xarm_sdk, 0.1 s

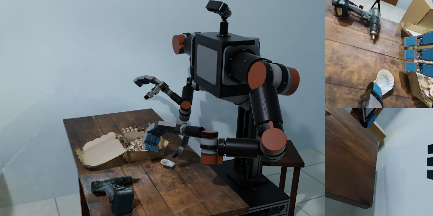R 279 -490 131, 78 -2 -62, 0 100 -2, 141, tips -102 -34 150, -164 -200 127, -134 -218 125, -105 -237 123. L 409 259 85, 39 25 -89, 74 -66 15, 77, tips -101 55 141, -120 148 144, -90 161 142, -62 176 139. Camera 948 1675 859, -32 -88 -34, -94 34 0
right.set_servo_cartesian([279.2, -490.3, 131.3, -177.9, 51.5, -178.4])
right.set_gripper_position(846)
right.move_thumb(-101.5, -33.8, 149.5)
right.move_index(-163.9, -200.4, 127.1)
right.move_middle(-134.3, -218.4, 125.1)
right.move_ring(-105.2, -236.8, 122.7)
left.set_servo_cartesian([408.7, 258.6, 85.1, 170.6, -26.2, 52.6])
left.set_gripper_position(452)
left.move_thumb(-101.3, 54.8, 141.2)
left.move_index(-119.7, 147.8, 143.9)
left.move_middle(-90.4, 161.5, 142.2)
left.move_ring(-61.7, 175.5, 138.9)

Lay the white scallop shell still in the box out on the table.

right.set_gripper_position(847)
right.move_middle(-134.7, -218.8, 124.7)
left.set_servo_cartesian([417.4, 243.6, 103.0, 174.6, -29.8, 50.8])
left.set_gripper_position(476)
left.move_thumb(-101.1, 55.6, 140.8)
left.move_index(-119.8, 148.0, 143.9)
left.move_middle(-90.5, 161.6, 142.2)
